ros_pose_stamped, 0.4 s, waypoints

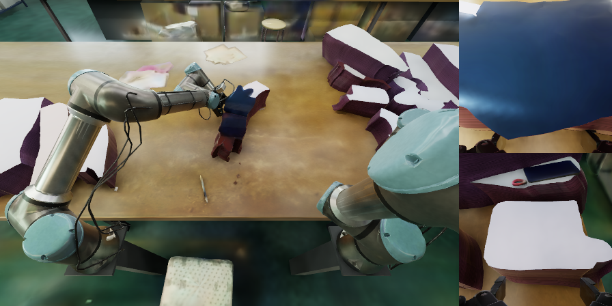R 261 -701 143, -2 -58 -82, -100 4 0, 87. L 706 2 15, -16 -58 -80, -96 27 0, 88. Camera -112 -2 762, 58 0 -81, 0 -100 0
right_pose: {position: {x: 0.2614, y: -0.7008, z: 0.1433}, orientation: {x: 0.660, y: -0.688, z: 0.210, w: 0.217}}
right_gripper: {position: 0.0875}
left_pose: {position: {x: 0.7056, y: 0.0017, z: 0.0145}, orientation: {x: 0.571, y: -0.757, z: 0.191, w: 0.253}}
left_gripper: {position: 0.0876}

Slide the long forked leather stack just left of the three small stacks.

right_pose: {position: {x: 0.2623, y: -0.7004, z: 0.1472}, orientation: {x: 0.660, y: -0.688, z: 0.211, w: 0.217}}
right_gripper: {position: 0.0871}
left_pose: {position: {x: 0.7020, y: -0.0372, z: 0.0145}, orientation: {x: 0.556, y: -0.768, z: 0.186, w: 0.257}}
left_gripper: {position: 0.0875}
